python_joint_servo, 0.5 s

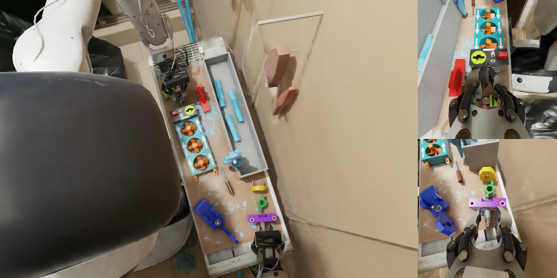R joints 5 -34 -54 -87 -41 -22 -29, 361 -194 55, 17 80 -57, 98 -19 1, 29. L joints 2 -23 64 -90 62 -10 51, 202 269 49, 8 -86 -50, -100 -9 0, 0. Camera 216 -62 1056, 5 18 -98, 97 -25 0
right.servo_j([0.091, -0.594, -0.939, -1.525, -0.715, -0.392, -0.498])
right.gripper.move(0.029)
left.servo_j([0.042, -0.409, 1.125, -1.562, 1.088, -0.179, 0.895])
left.gripper.move(0.000)

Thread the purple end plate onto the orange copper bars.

right.servo_j([0.057, -0.618, -0.935, -1.485, -0.711, -0.392, -0.527])
right.gripper.move(0.031)
left.servo_j([0.062, -0.421, 1.118, -1.553, 1.079, -0.172, 0.893])
